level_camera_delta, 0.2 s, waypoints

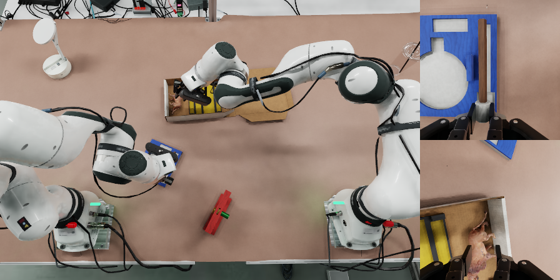R -138 946 548, -52 85 -1, -85 -52 5, 36. L -209 988 200, 2 100 7, 91 1 -40, 21. Camera 1037, -1 94 34, 100 1 0

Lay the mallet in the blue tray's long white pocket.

R531482465503515491501 L503517501497499500479
